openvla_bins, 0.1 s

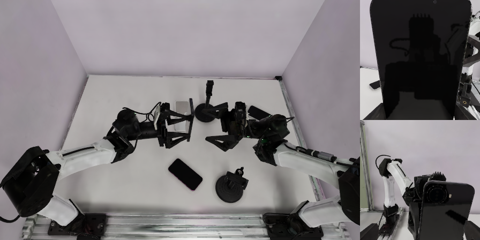R 85 13 629, -97 -11 -24, -4 -83 55, 94. L 17 21 692, 100 -10 0, 8 76 -64, 72. Camera 888, 1 -55 -84

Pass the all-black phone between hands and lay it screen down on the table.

128 128 129 128 128 129 253 129 129 126 130 130 129 158
